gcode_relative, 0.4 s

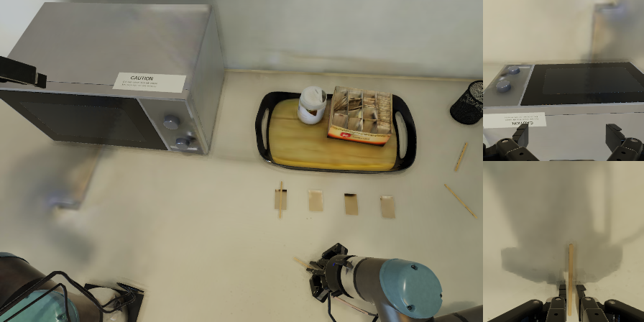R 203 -99 22, 14 34 -93, -92 39 0, 14. L 375 466 430, 49 1 -87, 0 100 1, 88. Camera 96 4 778, 44 14 -89, 17 -98 -8

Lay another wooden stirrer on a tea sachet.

T1 G91 G1 X0.0 Y0.1 Z-0.3 A0.0 B0.0 C0.0 S14.1
